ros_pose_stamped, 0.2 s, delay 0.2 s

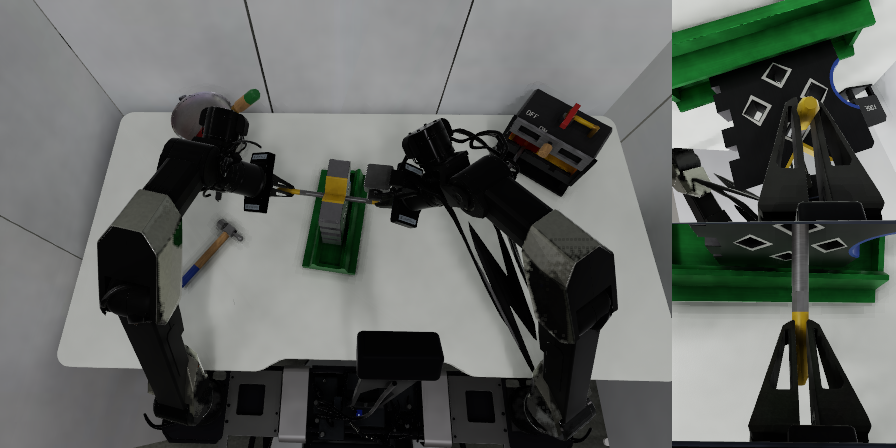R 351 -20 125, 21 57 -80, 98 -14 17, 10. L 375 157 116, 20 -61 -77, 94 -12 33, 10. Camera 8 42 824, 39 3 -92, 3 -100 -2
right_pose: {position: {x: 0.3512, y: -0.0203, z: 0.1245}, orientation: {x: -0.698, y: -0.641, z: -0.285, w: 0.143}}
right_gripper: {position: 0.0098}
left_pose: {position: {x: 0.3753, y: 0.1568, z: 0.1163}, orientation: {x: 0.739, y: 0.582, z: -0.119, w: 0.318}}
left_gripper: {position: 0.0104}

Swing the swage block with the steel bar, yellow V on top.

right_pose: {position: {x: 0.3495, y: -0.0213, z: 0.1176}, orientation: {x: -0.696, y: -0.643, z: -0.284, w: 0.143}}
right_gripper: {position: 0.0000}
left_pose: {position: {x: 0.3739, y: 0.1567, z: 0.1096}, orientation: {x: 0.740, y: 0.581, z: -0.118, w: 0.318}}
left_gripper: {position: 0.0000}
